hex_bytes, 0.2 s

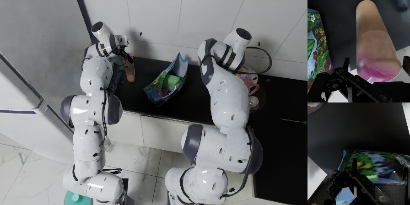R 280 800 673, -20 96 18, -62 2 -78, 64. L -177 877 888, 30 91 28, -69 0 72, 87. Camera 1087, -1 85 53, 100 1 0

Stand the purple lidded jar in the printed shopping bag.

8767F87CD7F67FA82944B80080080080080080000F
